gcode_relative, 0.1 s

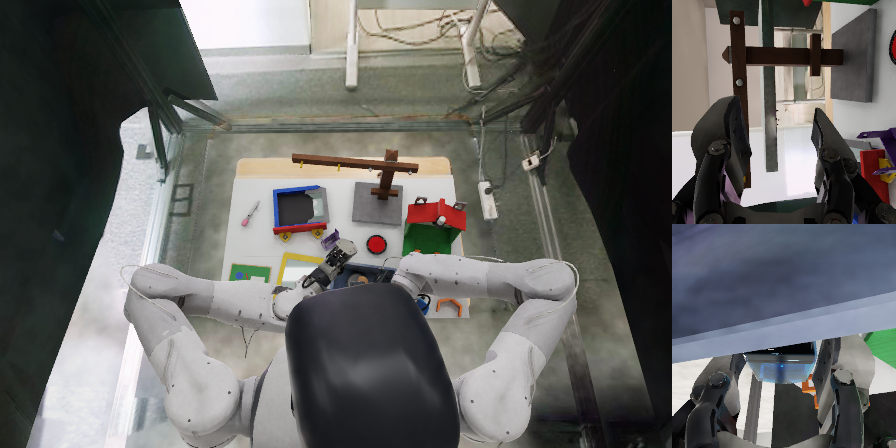R 277 -212 11, -10 -14 -98, 83 -55 0, 53. L 386 -14 212, 73 -67 -17, -20 2 -98, 49. Camera 29 17 1239, 39 1 -92, 0 -100 -1

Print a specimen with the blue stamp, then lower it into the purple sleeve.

T1 G91 G1 X0.0 Y0.0 Z0.0 A0.0 B0.0 C0.0 S11.6
T2 G91 G1 X-3.9 Y-1.7 Z3.0 A-0.5 B-2.2 C-0.5 S45.6
